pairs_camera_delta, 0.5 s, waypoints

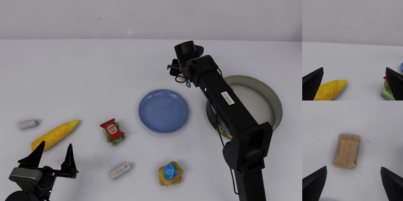R 155 -112 870, 17 -12 98, 96 22 -14, 71. L -282 137 670, 13 -85 51, 99 7 -14, 88. Camera 788, 0 -52 -86

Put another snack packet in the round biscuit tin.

R: position x=-13 y=-8 z=+27 rotation rx=+4.6 ry=+5.6 rz=+6.0 grip=+1 | L: position x=+0 y=+0 z=+0
